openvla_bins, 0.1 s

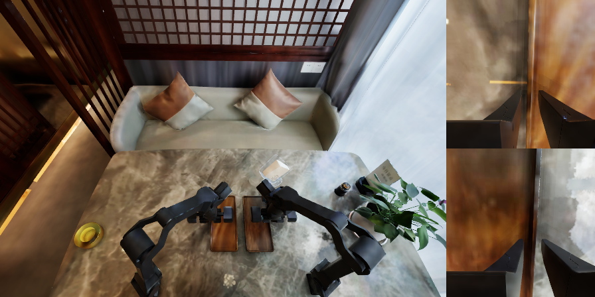R 206 319 837, -2 62 78, 100 0 2, 17. L -53 320 834, 0 62 79, 100 -1 0, 17. Camera 877, 2 -63 -78

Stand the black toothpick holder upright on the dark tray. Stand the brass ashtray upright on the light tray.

127 126 126 128 128 128 174 128 126 126 128 128 128 143
